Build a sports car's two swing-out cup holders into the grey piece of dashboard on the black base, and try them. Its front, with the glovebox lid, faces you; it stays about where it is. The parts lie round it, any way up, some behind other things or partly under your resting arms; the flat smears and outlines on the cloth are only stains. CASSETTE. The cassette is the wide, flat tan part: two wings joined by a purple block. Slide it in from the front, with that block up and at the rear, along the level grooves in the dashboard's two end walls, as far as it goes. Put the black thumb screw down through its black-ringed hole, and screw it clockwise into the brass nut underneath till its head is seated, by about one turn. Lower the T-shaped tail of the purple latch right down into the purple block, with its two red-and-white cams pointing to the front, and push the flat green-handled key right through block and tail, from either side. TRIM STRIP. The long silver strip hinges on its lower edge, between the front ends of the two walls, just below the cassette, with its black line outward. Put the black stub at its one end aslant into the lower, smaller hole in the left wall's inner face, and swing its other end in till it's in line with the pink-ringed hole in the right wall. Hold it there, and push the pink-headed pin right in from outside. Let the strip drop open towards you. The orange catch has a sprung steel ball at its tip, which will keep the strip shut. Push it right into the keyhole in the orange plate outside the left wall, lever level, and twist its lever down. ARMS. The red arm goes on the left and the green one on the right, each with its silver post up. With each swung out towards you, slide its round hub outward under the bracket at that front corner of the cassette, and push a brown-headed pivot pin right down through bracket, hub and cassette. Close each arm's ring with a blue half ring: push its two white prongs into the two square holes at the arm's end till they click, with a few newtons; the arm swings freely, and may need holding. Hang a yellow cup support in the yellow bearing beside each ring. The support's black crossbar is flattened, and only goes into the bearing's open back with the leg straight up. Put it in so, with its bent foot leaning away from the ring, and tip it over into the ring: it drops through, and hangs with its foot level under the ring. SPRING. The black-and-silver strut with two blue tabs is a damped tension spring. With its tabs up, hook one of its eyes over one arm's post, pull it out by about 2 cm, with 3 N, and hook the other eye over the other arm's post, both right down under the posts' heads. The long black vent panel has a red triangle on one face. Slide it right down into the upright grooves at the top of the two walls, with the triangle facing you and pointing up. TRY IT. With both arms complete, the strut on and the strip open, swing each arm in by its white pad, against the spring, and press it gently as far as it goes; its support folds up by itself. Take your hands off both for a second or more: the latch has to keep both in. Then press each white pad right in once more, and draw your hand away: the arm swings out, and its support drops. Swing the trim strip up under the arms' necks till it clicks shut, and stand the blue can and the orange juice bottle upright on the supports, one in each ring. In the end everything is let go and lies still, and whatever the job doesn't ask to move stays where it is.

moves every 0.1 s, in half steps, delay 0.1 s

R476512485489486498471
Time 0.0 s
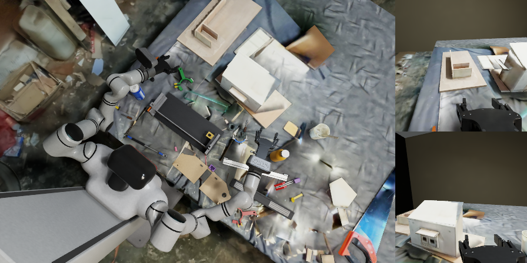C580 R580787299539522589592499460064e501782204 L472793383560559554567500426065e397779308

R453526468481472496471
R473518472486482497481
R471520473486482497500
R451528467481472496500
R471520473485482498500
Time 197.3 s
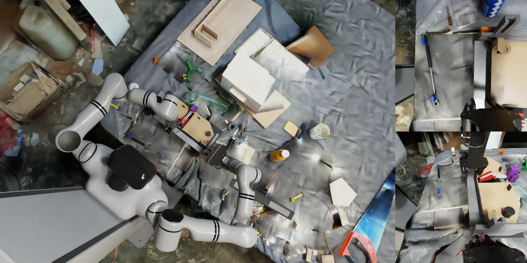C580 R514816277458585531561501579018e538744200 L472815306497600492560508580027e425740329

R509506499498500494500
R504502502501498497482
R502500506502500499482
R499500503500500500490
R498500504500500500490
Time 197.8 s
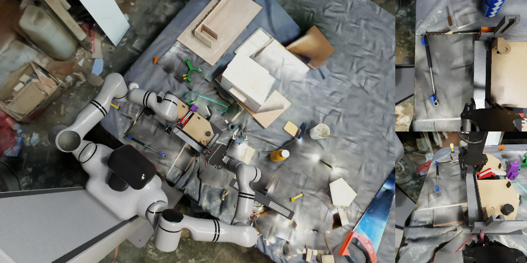C580 R515817277460587530561501579011e538743201 L472815306497600492560508580027e425740329

R498500504502500499490
hold
R498500504
R498500504
R498500504
hold
R496500505
R494500506
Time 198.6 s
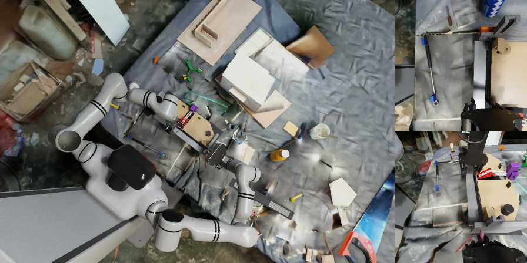C580 R515817277461587530561500579011e538743200 L472815306497600492560508580027e425740329

R492500505
R492502505
R493502504
R497500502
hold
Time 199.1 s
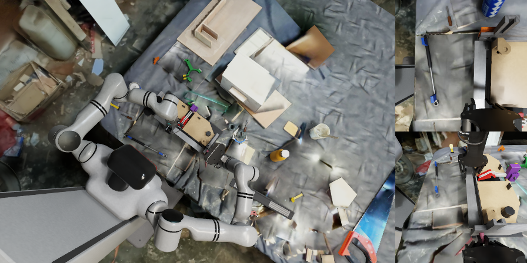C580 R514817278461587531562500579010e538743201 L472815306497600492560508580027e425740329

hold
R498500501498500501514 L500500500500498500514
R498500501498500501510
R498500501500500500507
L503500505502500499494
L503502505502500499492
L503502505502500499495
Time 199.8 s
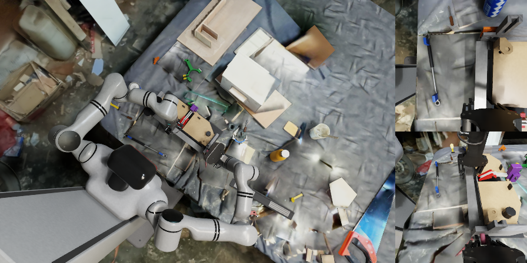C580 R514817278460587530561501579020e538743201 L471815305496600492559509580034e425739329

hold
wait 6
R507486496 L500474504
R512472490 L502448506
R514466489 L494450532500486496500
R514466489 L481466552501472494500
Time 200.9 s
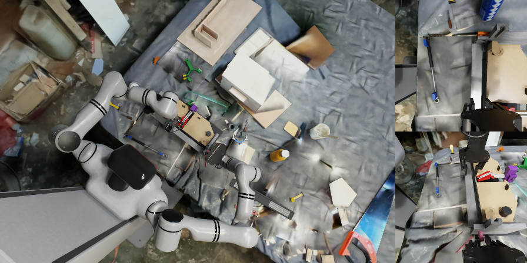C580 R515814277461587530562501579020e539742200 L472809308498600492558507581031e425737331

R509478492 L481484541501480497500
R503492498 L483488540502480496500
L478484552503472493500
L481488545502478496500
L481490545500478496500
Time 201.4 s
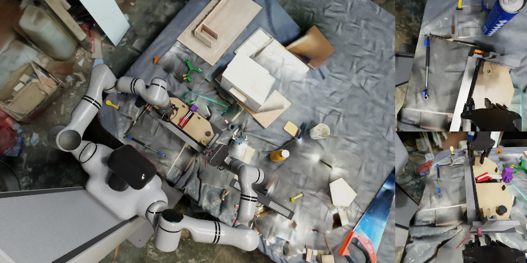C580 R517811276461587530562501579020e539739199 L468804320505600495539503592031e415735337

L481488555500470493500
L480490546502476496500
L481494545502478496500
L481494555500470493500
L480496543501478494500
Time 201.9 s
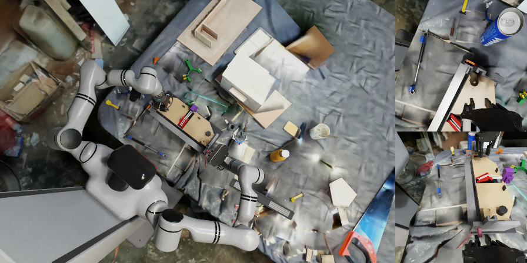C580 R517810275461587530561501579020e539739199 L465802333511599499518499598031e406734340

L482498542502478496500
L481498555503470493500
L483498544501476494500
L482500542500478496500
L481500555500470493500
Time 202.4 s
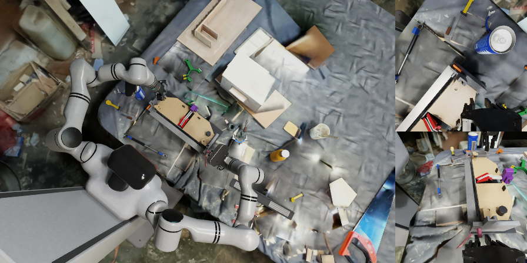C580 R517810276461587530561501579020e539739199 L461801346516599504496497600031e397735342

L480500543502476496500
L482500542502478496500e478512500
L481500555502472492500e476512499
L481504541500478496500
L481502541500476496500
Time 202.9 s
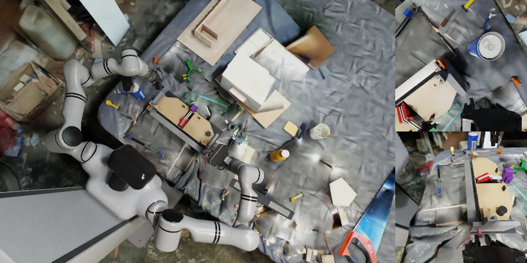C580 R517810276461587530561501579020e539739199 L457801359520597511472495596031e391736342

L482500554502470492500
L482502542502478496500
L484508541502478496500
L482512554502470492500
L484512541500478496500
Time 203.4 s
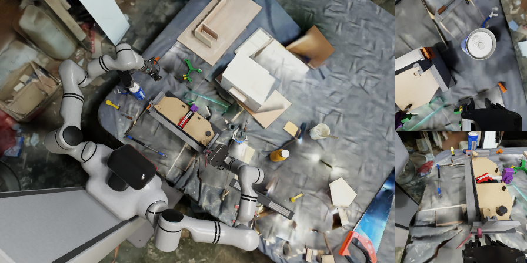C580 R517810276461587530561501579020e539739199 L453802372522596518451495587031e387737342

L484518539500480496500
L486524549502474492500
L483524540501476494500
L486528537500478496500
L488534541500476493500
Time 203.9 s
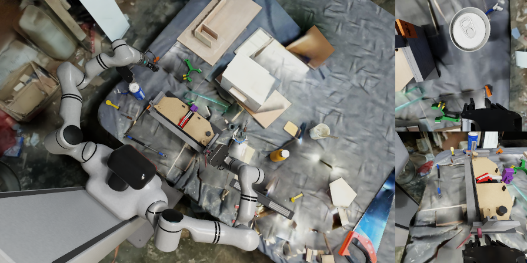C580 R517810276461587530561501579020e539739199 L449807385522594525434496575031e384740341

L484534539501478494500
L492520517499488498500
L495516515498490497500
L496518517500488496500
L495518518501488497500
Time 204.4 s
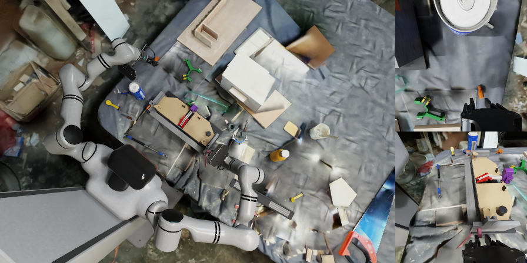C580 R517810276461587530561501579020e539739199 L446813393522593530423498564031e384743341

L498516511499492498500
L498512508499494498500
L500510507499494498500
L499510506499494498500
L499510506498494497500
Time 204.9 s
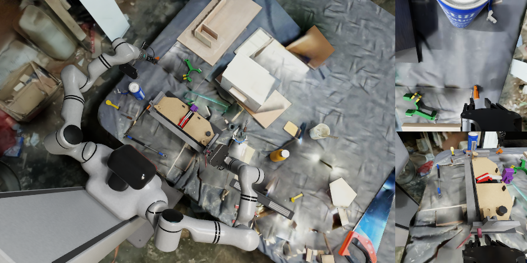C580 R517810276461587530561501579020e539739199 L444816398521592532418498558031e385745340

L499510506498494497500
L499506503
L502504496
L504502495
L504500495
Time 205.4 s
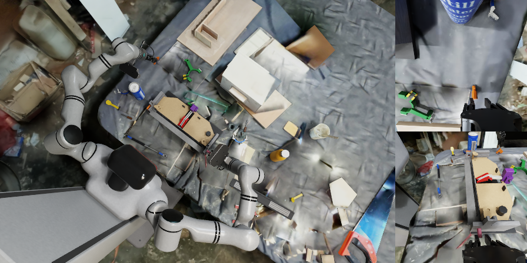C580 R517810276461587530561501579020e539739199 L444818399521592533417499555031e386745340

L502500496
L502500496
L504500495
L504500495
L504500495
L504500495
L504500495
L502500496
L502500496
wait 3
L505514504
L507526507496502498500
L510528508
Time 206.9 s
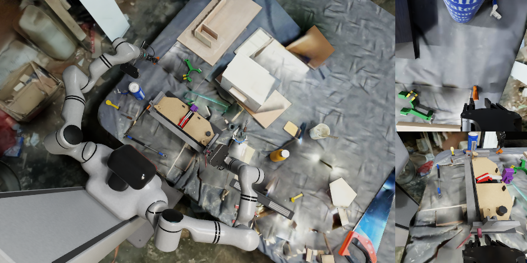C580 R517810276461587530561501579020e539739199 L444820400521592531417500555031e387746340

L509518506499502498500
L509512504
L505514504
L505514504
L505514504
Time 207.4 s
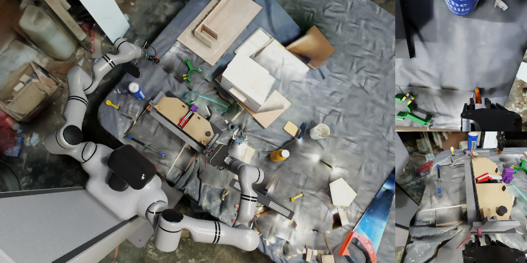C580 R517810276461587530561501579020e539739199 L446824401523593530417502556031e390747339

L505514504
L503510501
L503506501
L499504503
L499504503500500500469
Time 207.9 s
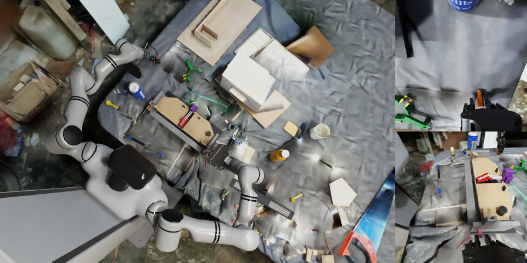C580 R517810276461587530561501579020e539739199 L447827402523593530417502556031e392748339

L500502500500500500469
L500500500500502500481
L500500500500500500487
L498500501500500500487
L498500501500500500487
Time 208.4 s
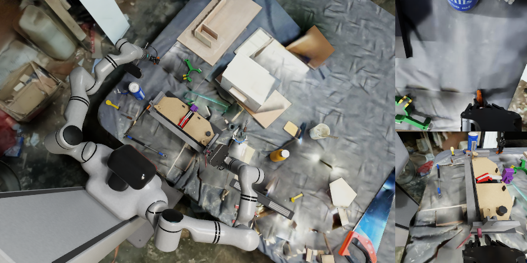C580 R517810276461587530561501579020e539739199 L447827402523593530418502557014e392747339

hold
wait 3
L500478500
L500454500
L499420498501498497490
L497396495500498496490
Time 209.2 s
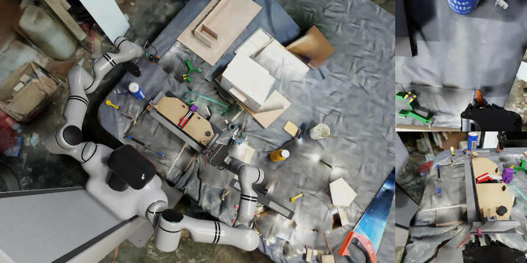C580 R517810276461587530561501579020e539739199 L447821401523593530417503556014e390745340

L494386494500498493490
L491386494500496493490
L494386490500496493490
L494384490501496494490
L496396486499496491490
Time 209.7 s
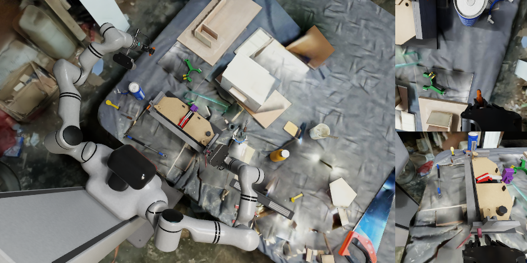C580 R517810276461587530561501579020e539739199 L446792398528591529416509554014e383734343

L495408484499494487490
L491434475495492482490
L488454467493492478490
L482482457490490473490
L484494453490490466490
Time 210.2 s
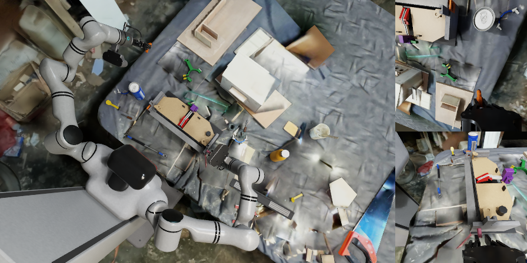C580 R517810276461587530561501579020e539739199 L446772390545585528416529547014e373731341

L482506450488490467490e430570462
L484508449488488467490e438574454
L485510448487488465490
L485510448487490465490
L485508448487490465490
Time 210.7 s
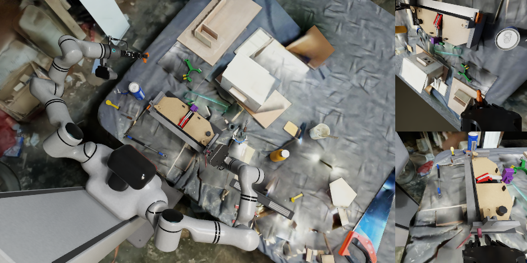C580 R517810276461587530561501579020e539739199 L443772378565571526425555537014e358746330

L485506448486488464490
L488506448486488464490
L488506448486488464490
L488502448486488464490
L488502448486488464490
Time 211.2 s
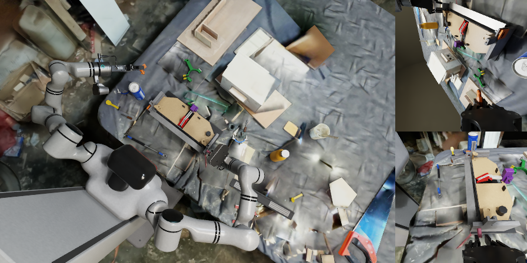C580 R517810276461587530561501579020e539739199 L440772365583549526445580523014e351764309

L490502447488488463490
L488502448488488463490
L489502450486488464490
L489504453486488464490
L491522456488490467490
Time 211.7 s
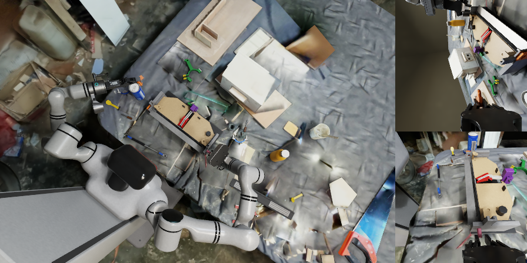C580 R517810276461587530561501579020e539739199 L438772352592523531472595511014e357777281

L491542460489490471490
L495556470490492478490
L497564481492496484490e517494456
L499556484494498490490e494490473
L494560490496496493490
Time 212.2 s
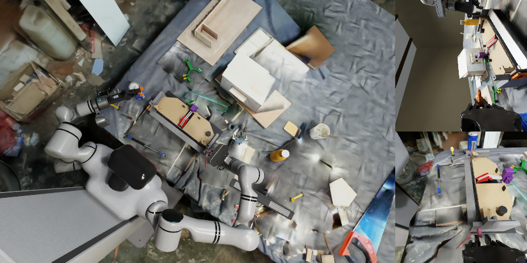C580 R517810276461587530561501579020e539739199 L437784344593507535491600504014e368780263

L496566490497496492490
L502566489495498492490
L505542492497500495490e483496504
L503532493500502496490e474492507
L495536496498500497490
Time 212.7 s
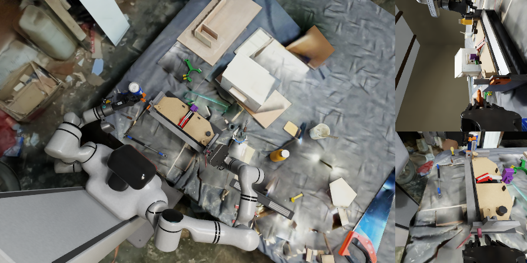C580 R517810276461587530561501579020e539739199 L436799342593503537496600502014e368780262

L500534496
L505524492500500496490
L504520495e481494507
L502514496e472492508
L494516499
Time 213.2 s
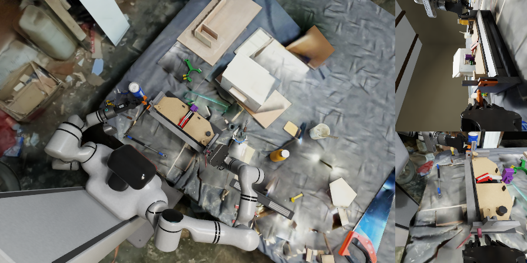C580 R517810276461587530561501579020e539739199 L436806341593500538499600501014e366780264

L497516499
L502514496499500498490
L502512496e484496512
L502506499e479494511
L498504501
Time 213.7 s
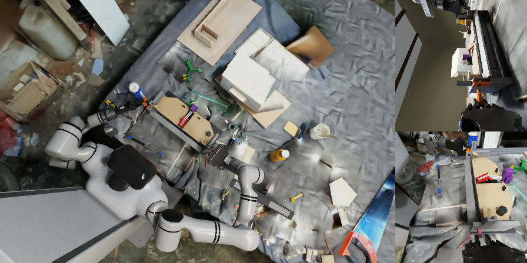C580 R517810276461587530561501579020e539739199 L436809340592500538500600501014e363779266

hold
hold
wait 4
L507502493
L514502489
L515502490
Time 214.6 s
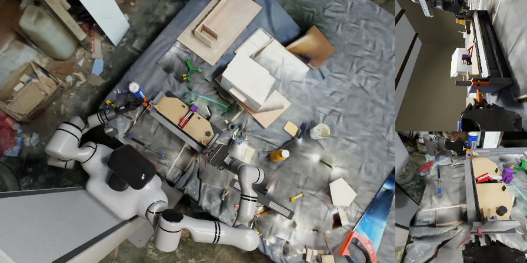C580 R517810276461587530561501579020e539739199 L436810340592500538499600501014e362779266

L512500492e489494498
L511500491e485492498
L504500495
L506500494
L511500491
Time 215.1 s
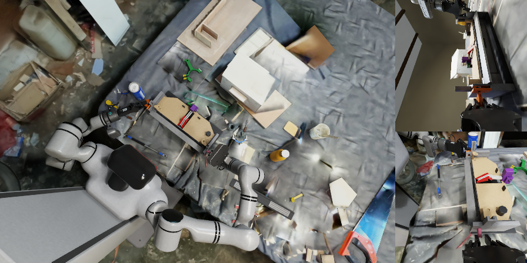C580 R517810276461587530561501579020e539739199 L439810338592500539500600500014e361778265

L509500492e487494501
L504500495e484494505
hold
hold
hold
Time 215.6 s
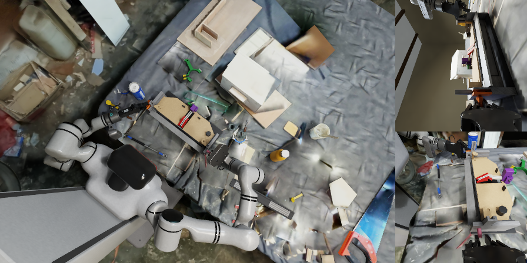C580 R517810276461587530561501579020e539739199 L441810337592500539500600500014e360777264

hold
L505502497
L509500492
L509500492
L507502496
L507500496e491498508
L506500494e490498506
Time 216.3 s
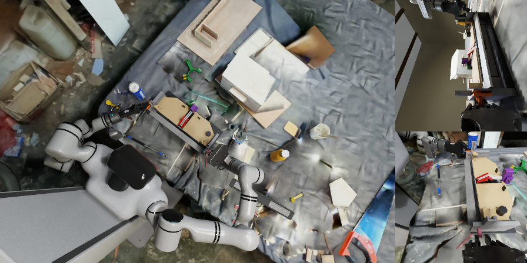C580 R517810276461587530561501579020e539739199 L441810336592500539499600500014e360777263

L502500496
L503500498
L503500498
L503500498
L503500498
L503500498
L503500498
L502500496
L502500496
hold
L501502497487500509490
L497504499474500519490
L497504499473502524490
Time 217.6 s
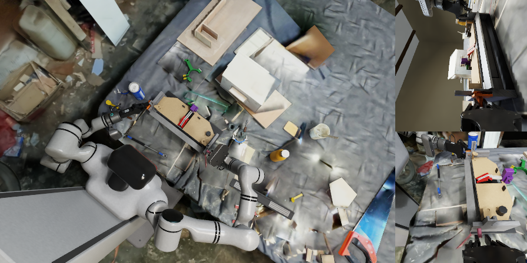C580 R517810276461587530561501579020e539739199 L441810336592507539495600493014e356774264

L497504499473502524490
L496504498474500526490
L496504498472500527490
L496504498474502526490
L496502498476504525490
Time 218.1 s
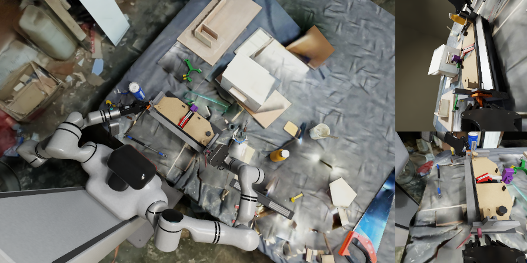C580 R517810276461587530561501579020e539739199 L441811336587537533476590464014e339759274

L496502498474504526490
L497502499475506528490
L497500499477508527490
L497500499474506526490
L499500498471504526490e581390600
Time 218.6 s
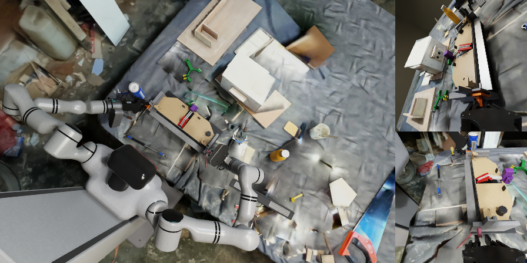C580 R517810276461587530561501579020e539739199 L441812336576562519458570443014e337728316

L499498498471504526490
L501498497470504524490
L501498497470502524490
L501498497470502524490
L502498496470502524490
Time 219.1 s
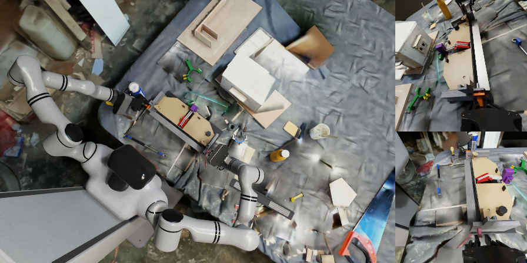C580 R517810276461587530561501579020e539739199 L440813335561580498444541428014e357707333

L502498496470502524490
L502498496472502523490e537506517
L501498494471502521490e528526518
L498500494471504521490
L502498496483500514490
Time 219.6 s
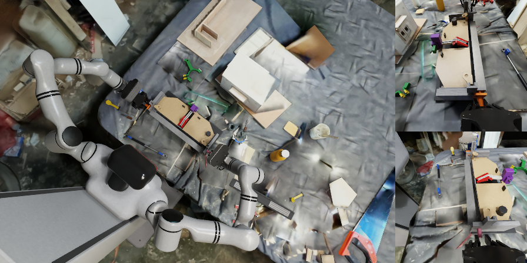C580 R517810276461587530561501579020e539739199 L439813334542587474439506421014e369705338

L502498496
L503498498e494508502
L503498498e493508500
hold
hold
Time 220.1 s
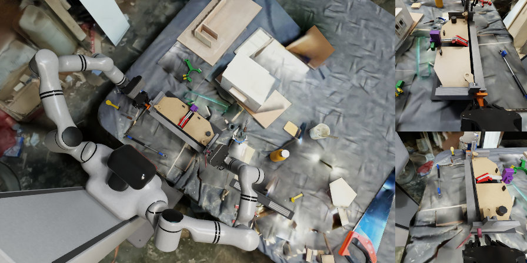C580 R517810276461587530561501579020e539739199 L439813334538588471439500421014e372707340

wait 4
L502498499499500498514
L502500499499500498510
L502500499500500500507
hold
hold
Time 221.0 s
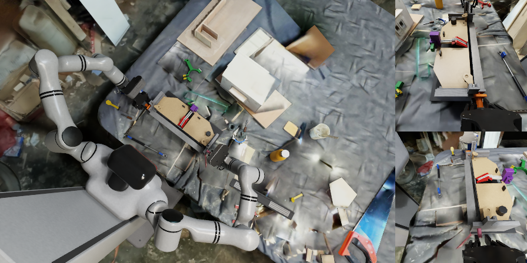C580 R517810276461587530561501579020e539739199 L440813333539587470439500421023e371707340

L499502506
L499502506
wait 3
L488478508
L479454516
L474430514502496503500
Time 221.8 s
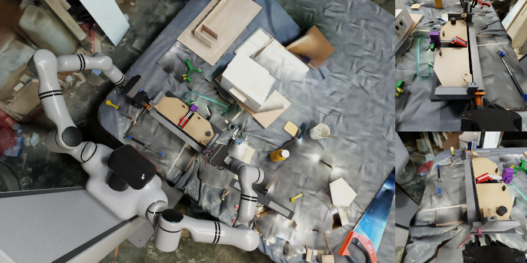C580 R517810276461587530561501579020e539739199 L438810334538587470438500421023e370705339

L470418505504494507500e457454466
L462438496509492511500e457456463
L441474493514490517500
L443514489512492519500
L455538493512492516500
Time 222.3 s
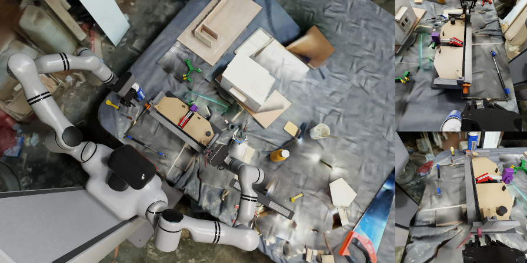C580 R517810276461587530561501579020e539739199 L428798333531592477444498417023e363694331

L454550487511492517500
L474528493507496507500e488512500
L475530495507496507495e486520504
L456548488510492515495
L452552481508494516500
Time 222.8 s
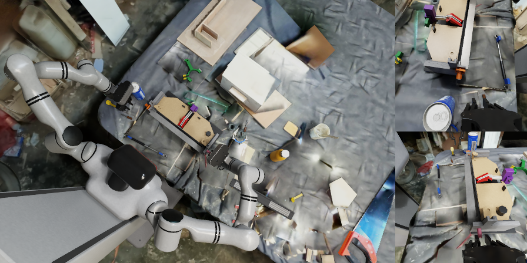C580 R517810276461587530561501579020e539739199 L418808331521597487451499413020e361695331

L477530491507498507500
L481526493506500506500e491528508
L481526493505498508500e488534510
L472528489504496510500
L480522491503498505500
